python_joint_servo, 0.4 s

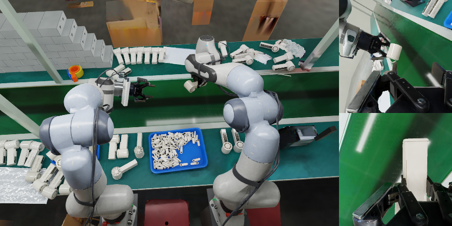R joints -12 31 23 -90 -9 116 -107, 674 -199 186, -4 4 -100, -87 -50 1, 36. L joints 2 17 0 -118 -78 104 13, 581 78 260, 6 -95 -32, -51 24 -82, 66. Camera -134 19 1192, 52 -3 -86, -6 -100 -1
right.servo_j([-0.201, 0.535, 0.395, -1.562, -0.162, 2.027, -1.872])
right.gripper.move(0.036)
left.servo_j([0.042, 0.289, 0.002, -2.053, -1.355, 1.821, 0.226])
left.gripper.move(0.066)

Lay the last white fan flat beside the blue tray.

right.servo_j([-0.250, 0.370, 0.598, -1.695, -0.030, 1.890, -2.406])
right.gripper.move(0.000)
left.servo_j([0.028, 0.676, -0.086, -1.642, -1.374, 1.626, 0.253])
